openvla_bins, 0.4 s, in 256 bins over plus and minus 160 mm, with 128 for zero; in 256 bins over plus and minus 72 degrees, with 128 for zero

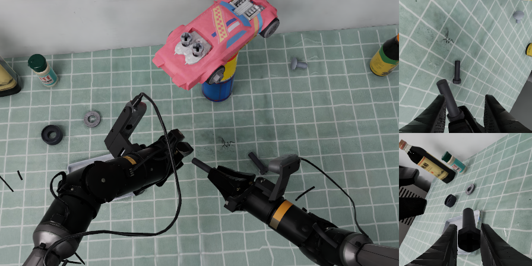R 37 78 828, -77 -47 43, 54 -13 83, 18. L -35 40 794, 56 -15 82, 53 -69 -49, 29. Camera 953, 0 -32 -95

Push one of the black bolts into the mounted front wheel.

128 128 128 128 128 128 14 117 99 115 156 120 164 87
